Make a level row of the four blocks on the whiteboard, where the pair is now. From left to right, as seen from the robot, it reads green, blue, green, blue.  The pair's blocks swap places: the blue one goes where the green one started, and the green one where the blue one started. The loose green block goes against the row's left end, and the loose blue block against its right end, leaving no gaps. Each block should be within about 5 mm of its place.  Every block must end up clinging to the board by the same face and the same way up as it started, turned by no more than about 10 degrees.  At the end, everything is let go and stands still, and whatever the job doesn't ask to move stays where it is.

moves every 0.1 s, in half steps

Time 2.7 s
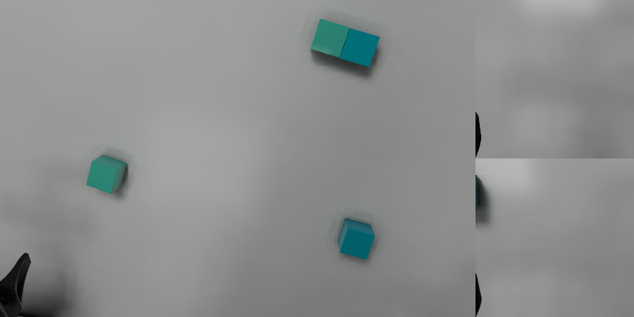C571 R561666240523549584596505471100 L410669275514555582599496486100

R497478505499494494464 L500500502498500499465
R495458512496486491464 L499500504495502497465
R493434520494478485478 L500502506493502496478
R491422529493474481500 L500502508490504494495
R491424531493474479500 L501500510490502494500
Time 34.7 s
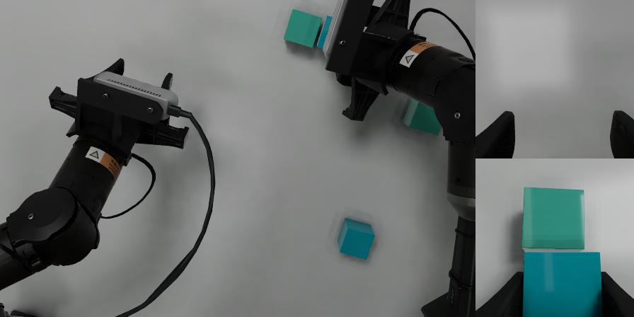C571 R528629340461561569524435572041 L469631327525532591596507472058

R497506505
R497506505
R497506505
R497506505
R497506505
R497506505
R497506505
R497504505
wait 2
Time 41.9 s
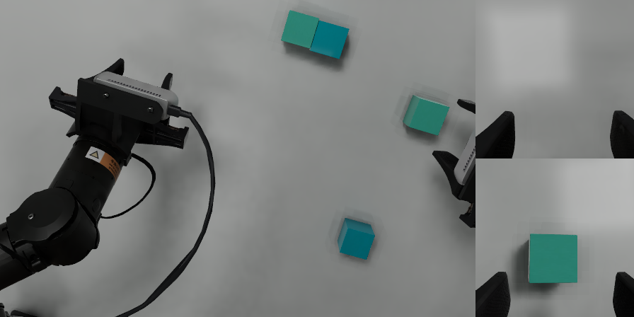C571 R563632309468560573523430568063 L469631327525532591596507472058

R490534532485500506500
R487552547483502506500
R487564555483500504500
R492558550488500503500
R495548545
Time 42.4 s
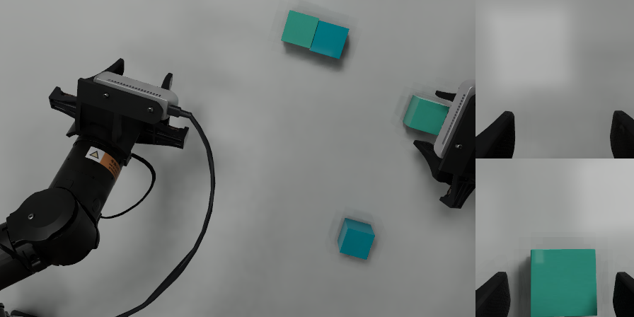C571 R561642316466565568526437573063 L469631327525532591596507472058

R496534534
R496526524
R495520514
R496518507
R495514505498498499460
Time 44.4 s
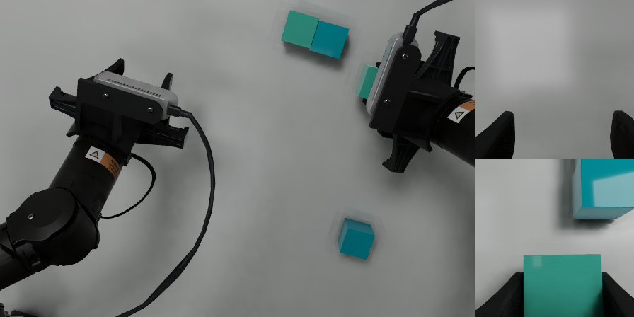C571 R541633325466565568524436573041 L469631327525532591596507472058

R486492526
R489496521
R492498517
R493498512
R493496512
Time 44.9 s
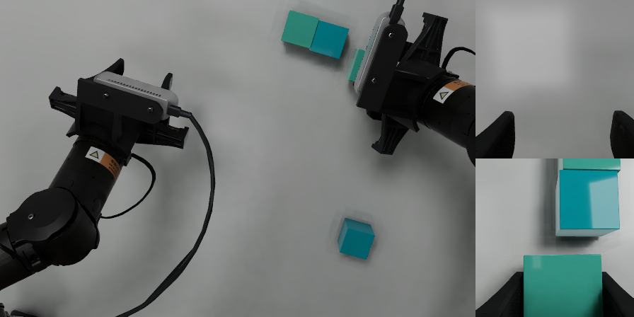C571 R539633330466565568525436573041 L469631327525532591596507472058

R492496510
R492496510
R495498505
hold
hold
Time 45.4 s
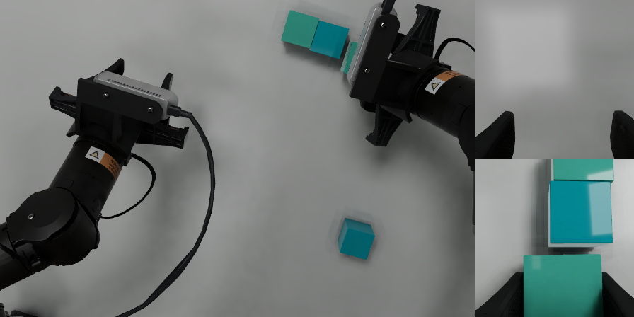C571 R537632333466565568525436573041 L469631327525532591596507472058

R503498497
R503498495
R503498497
hold
hold
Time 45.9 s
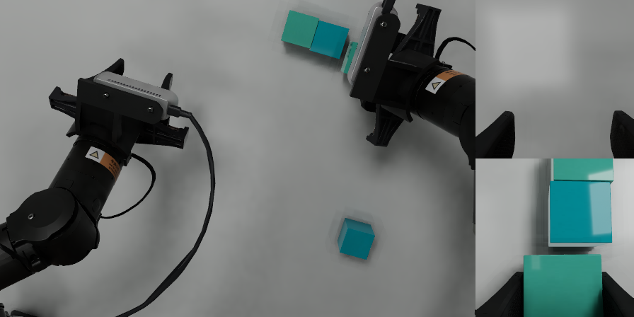C571 R537632332466565568525437573041 L469631327525532591596507472058

hold
hold
hold
hold
hold
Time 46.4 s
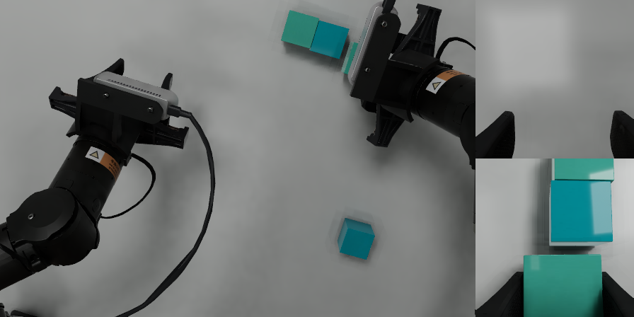C571 R537632332466566567525437574041 L469631327525532591596507472058

hold
R501500510
R499502519498502500490
R499502527
R497506530
R498508525
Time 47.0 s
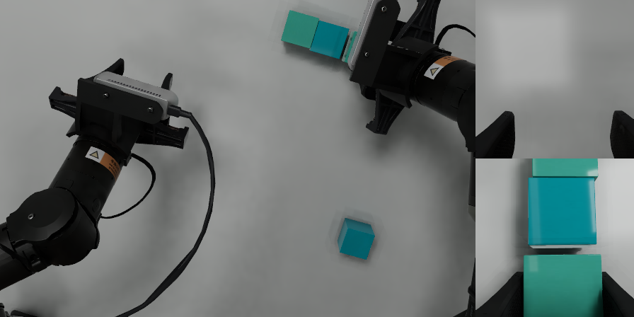C571 R537632336467566567526438574041 L469631327525532591596507472058

R497510521
R498510515
R498508509
R499506504
R500508506
R500506506
R499506504
R499506504500502502519
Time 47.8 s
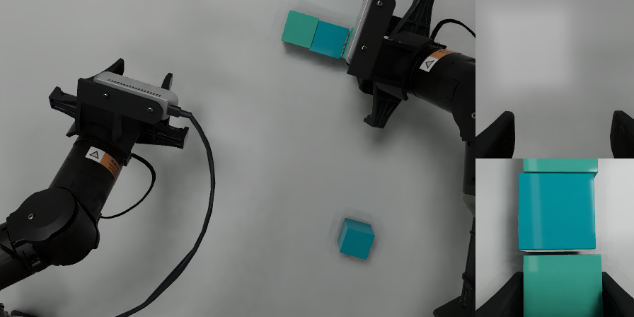C571 R537634339467567567526438574041 L469631327525532591596507472058

R500506506500502502519
R500506506500500502517
R499502504
R499502504
R497502505
R497502505
R501482487506500500500
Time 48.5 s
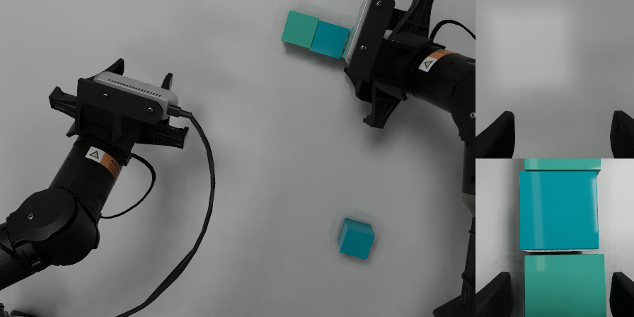C571 R537635339467567566526439575059 L469631327525532591596507472058

R503464472509498502500
R512440441515498500505
R515418414518496499505
R519444404514496498500
R520476408510498498500
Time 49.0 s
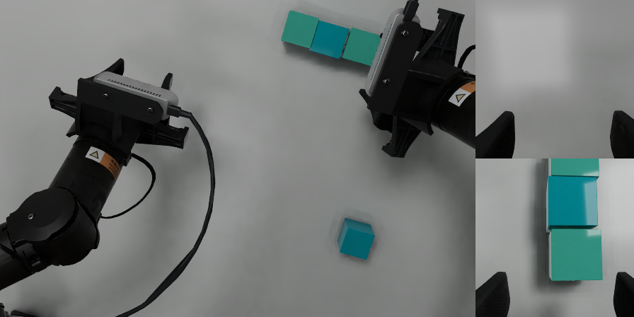C571 R540626325467564569524435572064 L469631327525532591596507472058

R519506414503498497500
R513512445
R509516446
R509522438504500499500
R510528427503500497500
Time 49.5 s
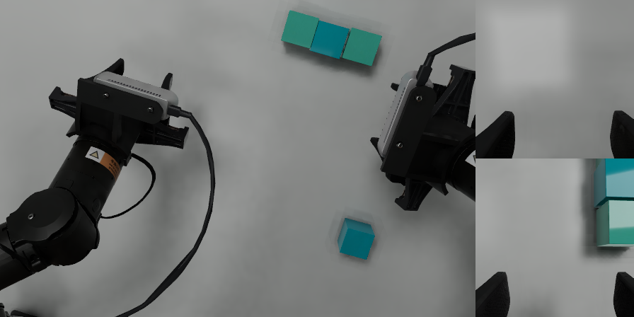C571 R543630312467565568523436573064 L469631327525532591596507472058

R507516447
R505520447503500497500
R504530443
R505540431501500498500
R504528450
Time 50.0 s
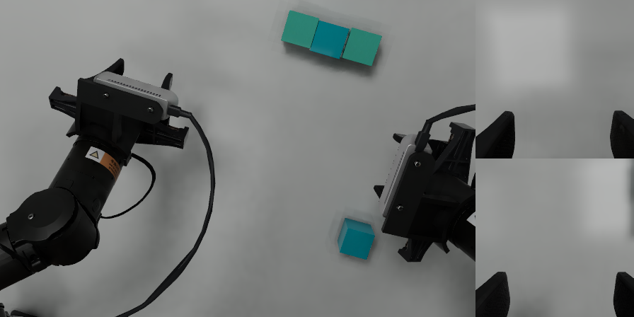C571 R545638298469567567521436574064 L469631327525532591596507472058

R502530452
R501538448504502499500
R501548438
R501534454
R499536457502500500500
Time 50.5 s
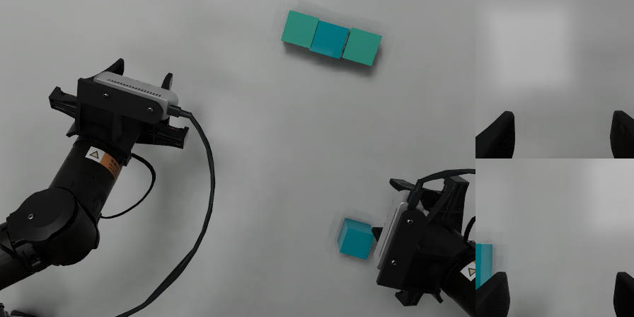C571 R545646286470568567520436574064 L469631327525532591596507472058

R499542455
R499550449501502498500
R499542457
R498534468
R500530475
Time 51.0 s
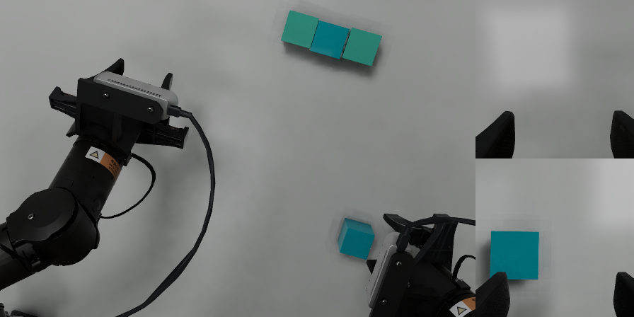C571 R545654277471569566520437575064 L469631327525532591596507472058

R498526478
R499522482
R498516486502502500500
R499514488
R499512490
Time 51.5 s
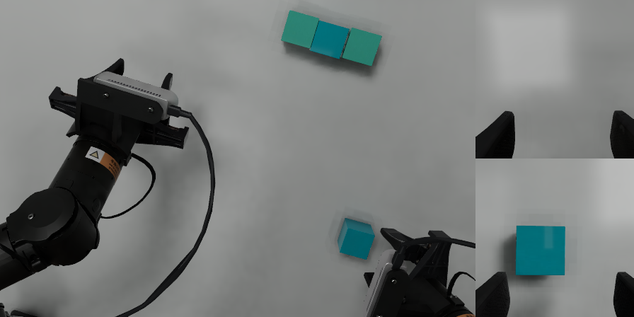C571 R545658274472569566520437575064 L469631327525532591596507472058

R499516488
R499516488
R500512492
R501506496
hold
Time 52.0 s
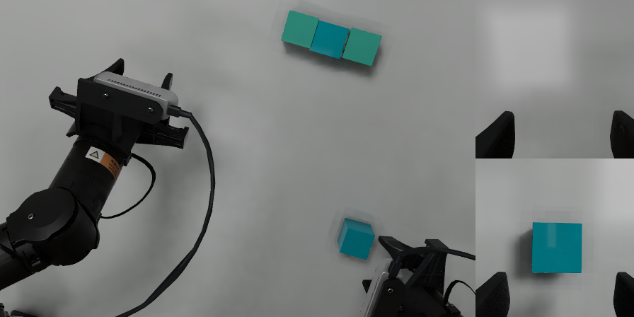C571 R545660272472570566520437575064 L469631327525532591596507472058

hold
hold
hold
hold
hold
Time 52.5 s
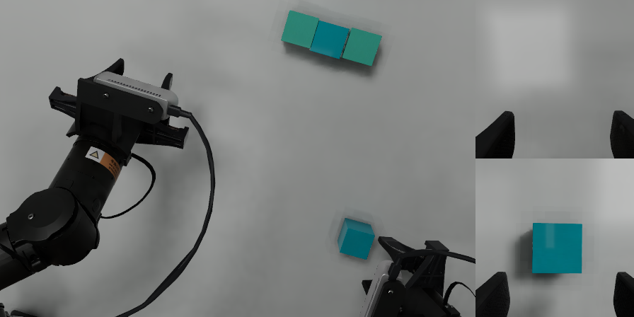C571 R544661272472569567520436574064 L469631327525532591596507472058

hold
hold
hold
R489516515
R480532528498502500500
R477548541
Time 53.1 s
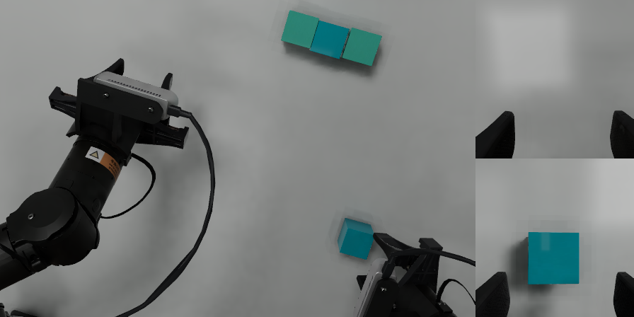C571 R542662274472567569521434573064 L469631327525532591596507472058

R481558548496504501500
R489556546
R493548539
R497534528
R495526520
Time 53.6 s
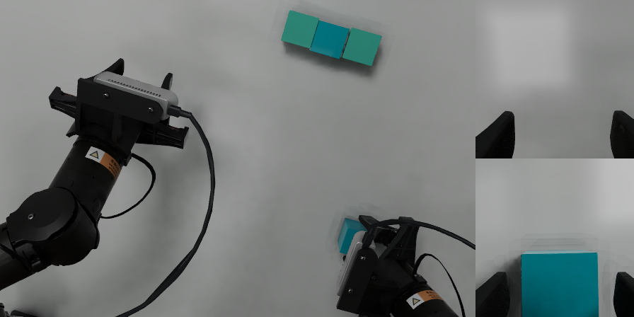C571 R541672281473569568523436574064 L469631327525532591596507472058

R495516512
R493512506
R494508501498498500460
R494508501498498500460
R494508501498498500460
